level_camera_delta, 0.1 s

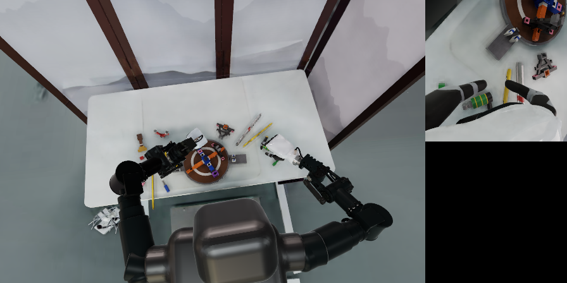R 207 1096 375, -47 88 6, -68 -40 62, 22, tips -30 131 183, -35 170 191, -34 130 137, -57 133 135, -75 133 133. L -94 1172 422, -17 98 -14, 79 22 57, 41, tips 49 124 183, 55 179 191, 48 129 136, 70 130 131, 89 132 128. Camera 1244, -1 93 36, 100 2 0

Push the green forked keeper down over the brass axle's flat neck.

R511510500499502496498t500500500 L495495499500498498505t500500500i500499500r500500500
